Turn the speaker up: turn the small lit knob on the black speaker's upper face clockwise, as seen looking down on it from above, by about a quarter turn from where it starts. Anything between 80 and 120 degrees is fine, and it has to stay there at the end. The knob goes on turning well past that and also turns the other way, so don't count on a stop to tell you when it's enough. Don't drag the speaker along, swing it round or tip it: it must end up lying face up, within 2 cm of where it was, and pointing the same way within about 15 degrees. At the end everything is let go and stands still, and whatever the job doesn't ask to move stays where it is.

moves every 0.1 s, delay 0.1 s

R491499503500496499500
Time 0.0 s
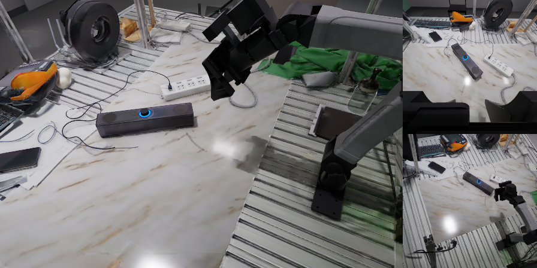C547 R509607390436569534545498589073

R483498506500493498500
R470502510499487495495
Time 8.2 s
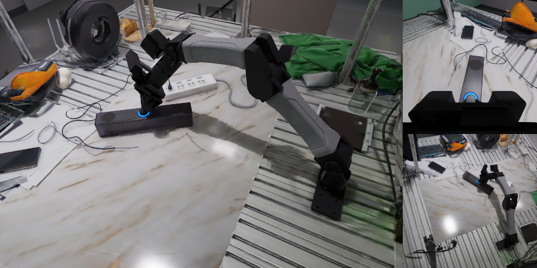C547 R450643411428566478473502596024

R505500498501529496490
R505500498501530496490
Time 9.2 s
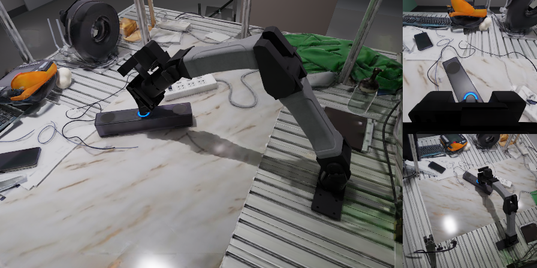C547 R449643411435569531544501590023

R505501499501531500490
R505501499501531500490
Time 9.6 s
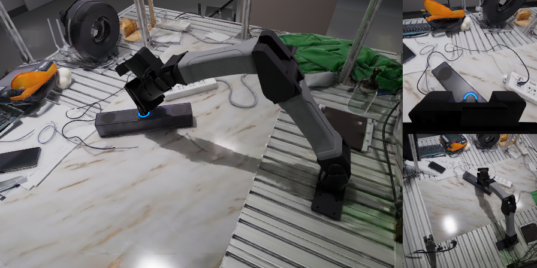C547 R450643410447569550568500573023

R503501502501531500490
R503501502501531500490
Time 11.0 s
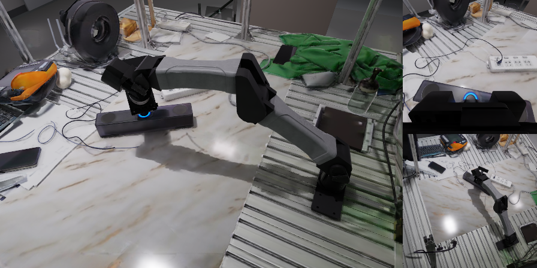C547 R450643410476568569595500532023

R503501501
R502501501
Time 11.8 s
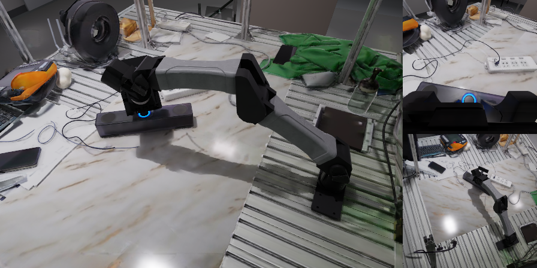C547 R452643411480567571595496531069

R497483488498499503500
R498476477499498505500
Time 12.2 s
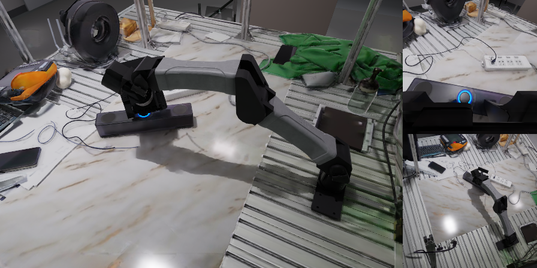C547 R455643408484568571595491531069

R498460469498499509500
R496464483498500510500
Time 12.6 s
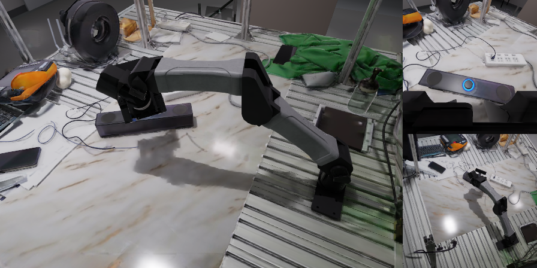C547 R455638401482568571594492532069

R496479496498500508500
R495478497498500508500
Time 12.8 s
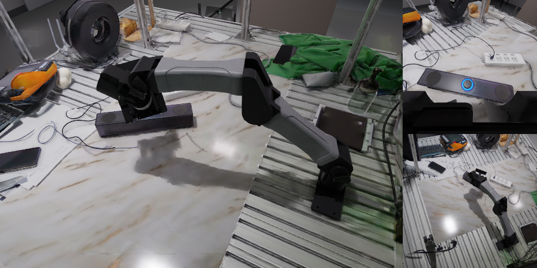C547 R455638401482568571594492532069

R496479497498500507500
R496484497498499506500
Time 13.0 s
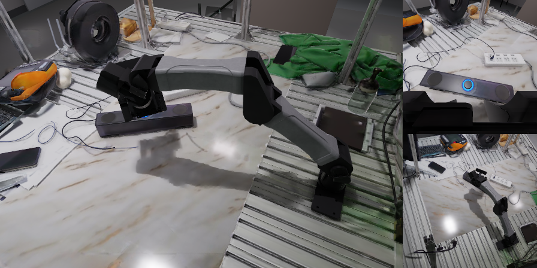C547 R454635400480567571595495531069

R497491497498499504500
R497497498
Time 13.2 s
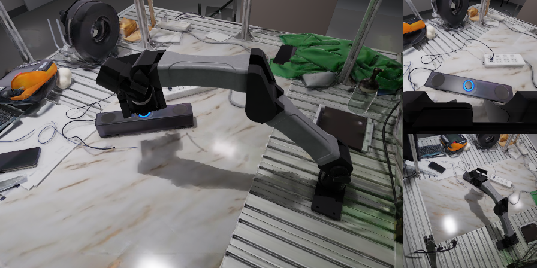C547 R454632400477567571595498532069

R499502498
R500505499
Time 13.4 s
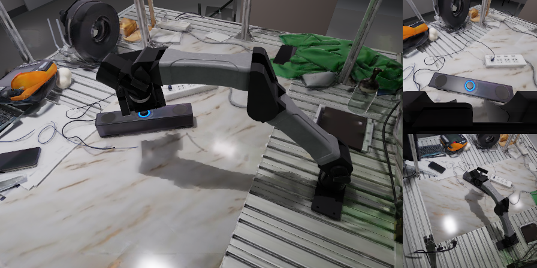C547 R454632400477568570595499532069

R500505500
R501504500
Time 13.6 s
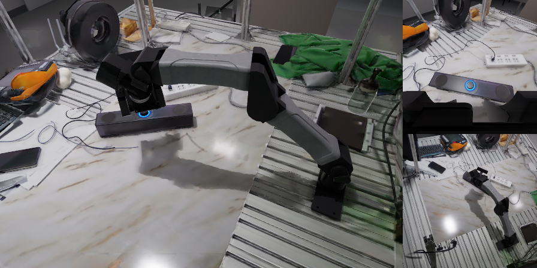C547 R453632399476568570595500532069

R501504500
R501504500
R501504501
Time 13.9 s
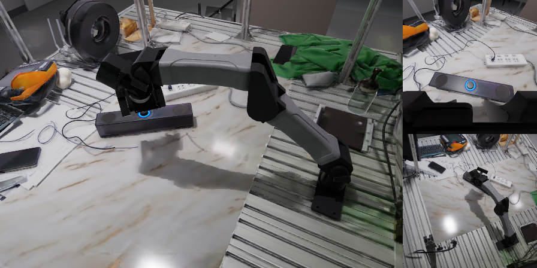C547 R453632399477568570595499532069

R501503501
R500503500
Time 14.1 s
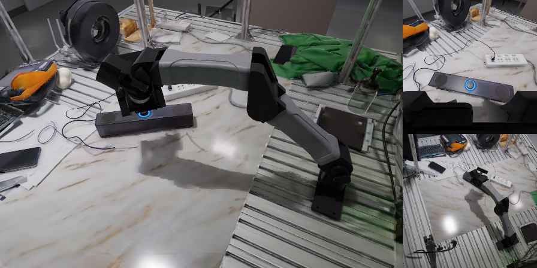C547 R454632399477568570595499532069

R500502500
hold
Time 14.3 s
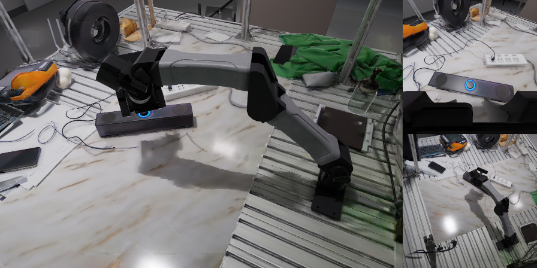C547 R454632399477568570595499532069

hold
hold
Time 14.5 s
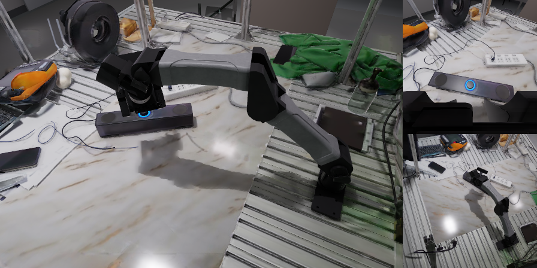C547 R454632399477568570595499532069

hold
hold
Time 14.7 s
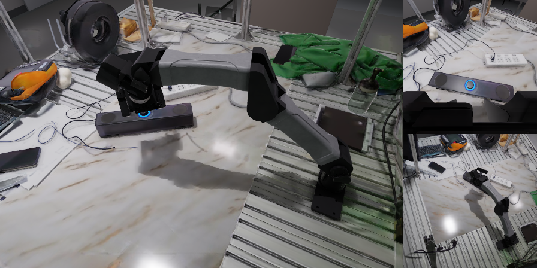C547 R454632399477568570595499532069

hold
hold
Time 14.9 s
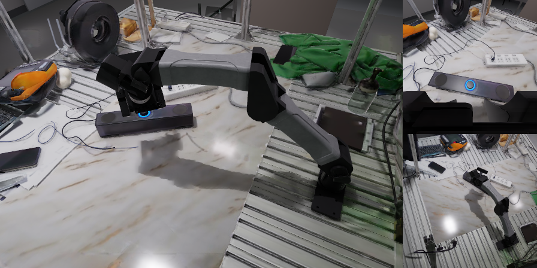C547 R454632399477568570595499532069

hold
hold
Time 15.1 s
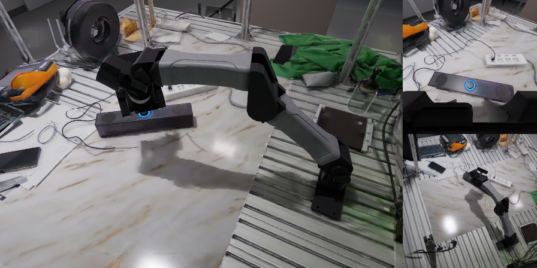C547 R454632399477568570595499532069

hold
hold
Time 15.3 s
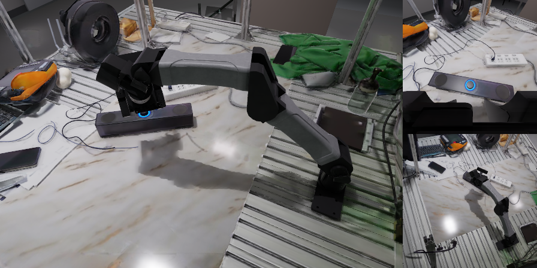C547 R454632399477568570595499532069

done
